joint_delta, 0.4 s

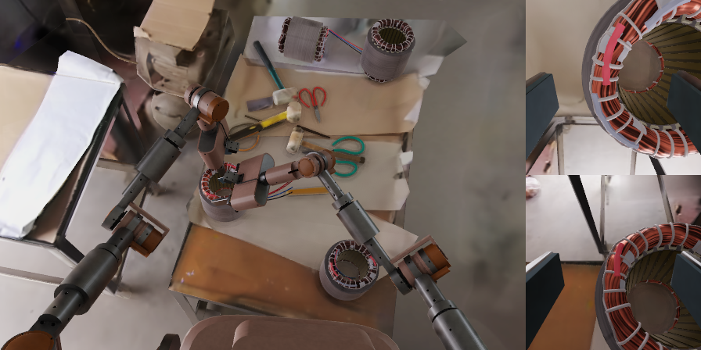R joints 151 -104 -131 -44 66 69 -46, 503 177 195, 4 74 -67, 99 -12 -8, 64. L joints -140 -96 124 -61 -35 102 56, 602 176 181, -6 -20 -98, -100 5 5, 63. Camera -12 50 1329, 45 1 -89, 7 -100 2

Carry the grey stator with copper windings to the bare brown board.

R499492481533516475483498 L495503526537484460499499
